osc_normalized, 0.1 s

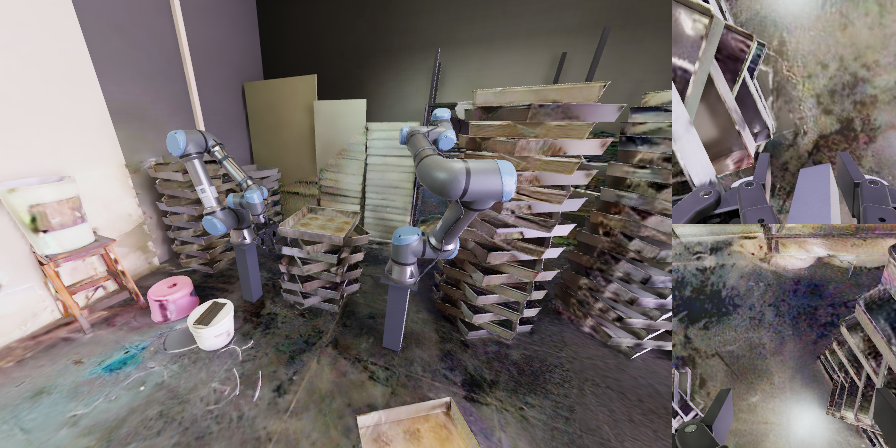R 374 -531 875, 49 1 -87, 1 -100 -1, 88. L -87 207 498, 18 -6 -98, -94 29 -18, 45. Camera -984 -559 1108, 85 36 -39, 39 -92 0

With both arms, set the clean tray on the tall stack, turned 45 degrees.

[0.000, 0.000, 0.000, 0.000, 0.000, 0.000, -1.00, 0.103, -0.049, 0.087, -0.005, -0.016, 0.072, -0.03]
